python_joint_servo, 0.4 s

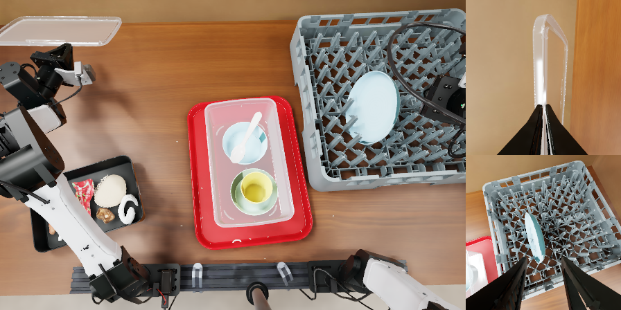R joints -18 74 84 -60 0 -1, 320 -346 319, 61 -17 -77, -28 -96 0, 42. L joints 31 143 88 46 43 95, 591 463 116, 97 -22 -11, -11 1 -99, 7. Camera 65 29 789, 30 -1 -95, -2 -100 0
right.servo_j([-0.308, 1.288, 1.464, -1.050, -0.008, -0.021])
right.gripper.move(0.042)
left.servo_j([0.533, 2.490, 1.544, 0.795, 0.749, 1.666])
left.gripper.move(0.007)

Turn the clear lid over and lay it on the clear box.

left.servo_j([0.507, 2.516, 1.641, 0.701, 0.717, 1.693])
left.gripper.move(0.000)
